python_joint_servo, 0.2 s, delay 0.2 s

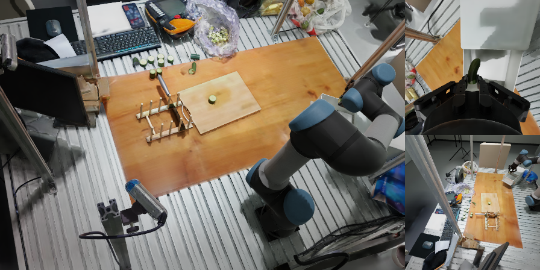R joints -248 -89 114 -127 -83 57, 343 -410 217, 20 -13 -97, -80 55 -24, 22. Camera -106 603 1348, 36 -29 -88, -35 -92 16
arm.servo_j([-4.331, -1.551, 1.998, -2.218, -1.440, 0.993])
arm.gripper.move(0.022)

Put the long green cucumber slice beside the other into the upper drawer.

arm.servo_j([-4.363, -1.574, 2.023, -2.232, -1.434, 0.998])
